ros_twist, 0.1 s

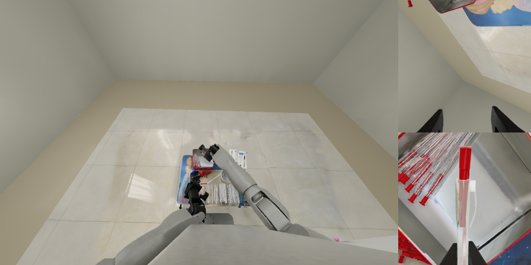R 572 -12 129, 17 22 -96, 80 -61 0, 9. L 342 112 252, 79 23 -57, -60 52 -61, 39. Base. Camera 158 59 1029, 60 0 -80, 0 -100 0

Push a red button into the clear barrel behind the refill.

right_twist: {linear: {x: -0.001, y: 0.042, z: -0.004}, angular: {x: 0.02, y: 0.02, z: 0.00}}
right_gripper: {position: 0.000}
left_twist: {linear: {x: 0.000, y: 0.000, z: 0.000}, angular: {x: 0.00, y: 0.00, z: 0.00}}
left_gripper: {position: 0.040}
cmd_vel: {linear: {x: 0.000, y: 0.000}, angular: {z: 0.00}}
